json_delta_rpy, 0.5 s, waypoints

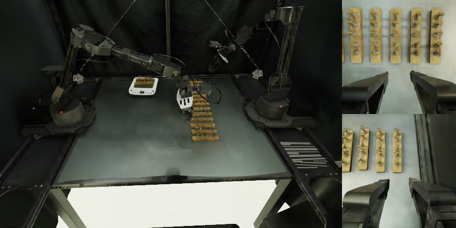R 363 -251 89, 2 64 -77, 100 -3 0, 27. L -52 -73 68, -1 -29 -96, -100 2 0, 32. Camera -696 24 588, 79 -3 -62, -4 -100 -1

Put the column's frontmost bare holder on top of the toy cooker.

{"right": {"position": {"x": -0.1, "y": 0.0, "z": -0.1}, "grip": 0.49}, "left": {"position": {"x": -71.2, "y": -49.5, "z": -0.5}, "rotation": {"roll": -1.4, "pitch": -0.2, "yaw": -0.6}, "grip": 0.61}}
